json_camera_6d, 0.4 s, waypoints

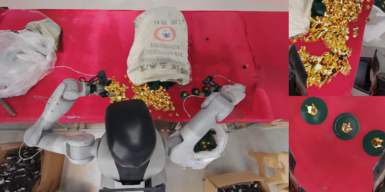R 453 -48 1127, -42 -11 90, 74 -61 27, 111. L -195 -45 933, 84 -4 55, 33 83 -45, 94. Camera 1168, 2 -38 -92
{"right": {"position": [0.453, -0.048, 1.127], "rotation": [-0.523, -0.780, -0.343, 0.742, -0.615, 0.267], "gripper": 0.111}, "left": {"position": [-0.195, -0.045, 0.933], "rotation": [0.436, -0.560, -0.704, 0.331, 0.827, -0.453], "gripper": 0.094}}

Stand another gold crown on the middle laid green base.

{"done": true}
